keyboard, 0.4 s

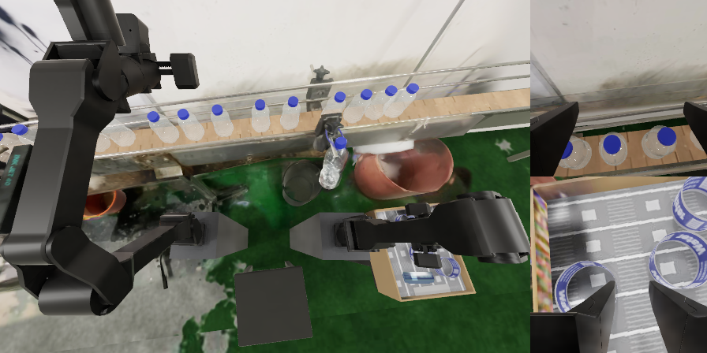R 500 695 17, 50 86 -3, -6 -1 -100, 27. L -235 345 368, -2 63 78, 100 2 1, 86. Camera 635, -2 95 31, 100 2 0

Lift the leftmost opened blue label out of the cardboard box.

R> d3 r3 w7 x1
